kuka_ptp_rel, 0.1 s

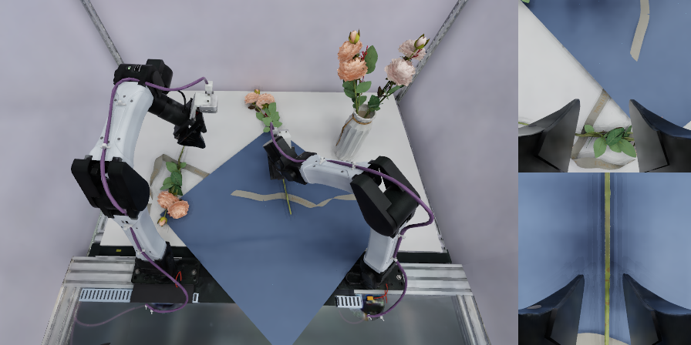R joints 42 109 66 -13 20 26, 350 -44 30, 62 10 -77, 17 -98 1, 41. L joints -4 106 112 -90 45 80, 341 194 235, 3 -71 -70, -100 -7 2, 51. Camera -114 15 842, 49 2 -87, 3 -100 -1

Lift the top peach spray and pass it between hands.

R: PTP_REL {A1 0.02, A2 0.04, A3 0.09, A4 -0.04, A5 0.01, A6 0.02}
R: GRIP(40.4)
L: GRIP(50.1)
